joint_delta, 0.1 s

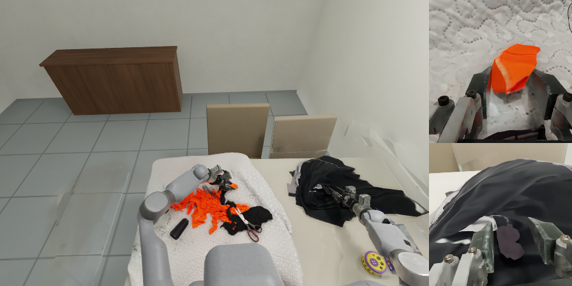R joints -130 -9 61 63 99 9 -27, 596 -650 103, 87 12 -47, 14 -99 1, 40. L joints 150 76 -92 -53 -77 12 39, 663 -65 56, 17 -65 -74, -97 -25 -1, 38. Camera -57 47 1202, 69 0 -72, -3 -100 -2

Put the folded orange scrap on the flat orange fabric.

R500500500500500500500501 L483493496486496513503462
